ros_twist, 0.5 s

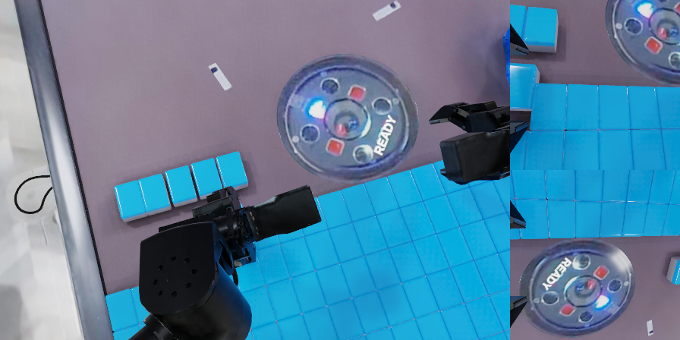R 407 -275 100, 37 34 -86, 92 0 39, 65. L 381 32 48, 28 -23 -93, -96 -7 -27, 65. Camera 158 64 925, 32 -8 -94, -25 -97 0

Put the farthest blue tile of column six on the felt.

right_twist: {linear: {x: 0.000, y: 0.000, z: 0.000}, angular: {x: 0.00, y: 0.00, z: 0.00}}
right_gripper: {position: 0.066}
left_twist: {linear: {x: 0.004, y: 0.000, z: -0.015}, angular: {x: -0.24, y: 0.52, z: -0.10}}
left_gripper: {position: 0.066}
